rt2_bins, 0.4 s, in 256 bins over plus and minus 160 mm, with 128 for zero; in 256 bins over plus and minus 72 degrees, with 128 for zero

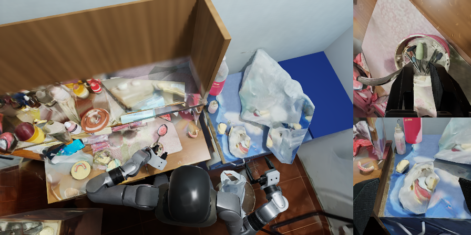R 167 -281 184, 90 35 -26, 36 -93 -2, 82. L 189 146 69, 33 -26 -91, -80 43 -42, 15. Camera 45 49 1081, 30 1 -95, 9 -100 1

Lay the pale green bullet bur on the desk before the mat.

0 128 128 128 128 128 128 0 129 127 125 127 128 129 208
